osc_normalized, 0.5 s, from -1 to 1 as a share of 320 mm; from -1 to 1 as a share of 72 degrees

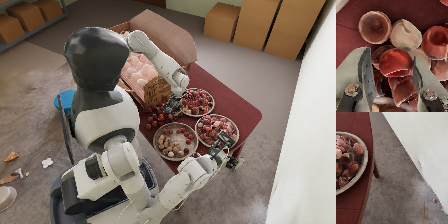R 458 -344 288, 93 25 -27, 26 -97 -3, 126. L 398 140 38, -19 -15 -97, -52 86 -3, 35. Camera 3 -717 1123, 25 61 -75, 93 -38 0

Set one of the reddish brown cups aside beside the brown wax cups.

[0.000, 0.000, 0.000, 0.000, 0.000, 0.000, -1.00, 0.001, 0.000, -0.006, -0.004, 0.001, 0.001, 0.85]
